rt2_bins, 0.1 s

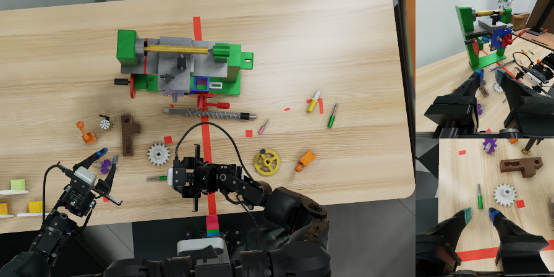R 201 87 32, 8 70 -71, 99 -12 0, 32. L 262 216 223, 77 -58 -27, -60 -80 0, 24. Camera 175 0 1470, 8 -1 -100, -9 -100 0

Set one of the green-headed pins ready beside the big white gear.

0 129 129 126 128 128 128 168 128 128 128 128 128 128 191
